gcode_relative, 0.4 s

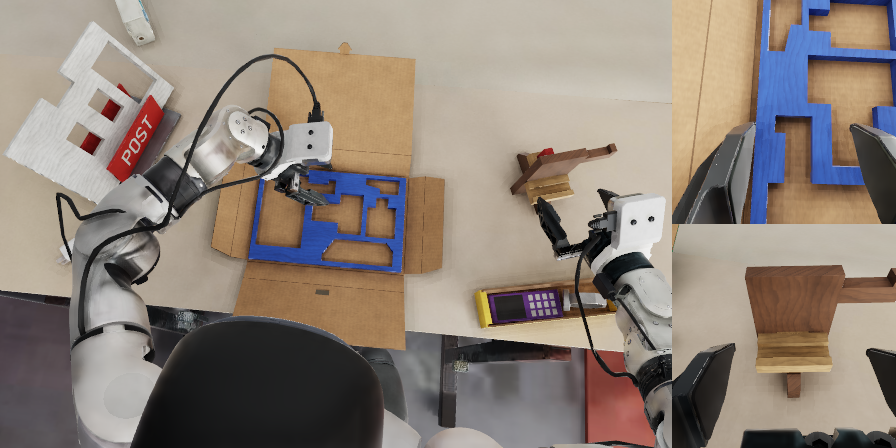R 350 -288 94, 83 35 -43, 38 -92 0, 79. L 336 45 32, 5 -66 -75, -99 -12 3, 53. Camera 83 -21 684, 29 6 -96, 19 -98 0

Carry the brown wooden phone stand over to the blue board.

T1 G91 G1 X0.0 Y0.0 Z0.0 A0.0 B0.0 C0.0 S80.6
T2 G91 G1 X0.6 Y-0.2 Z1.8 A0.0 B0.0 C0.1 S27.9
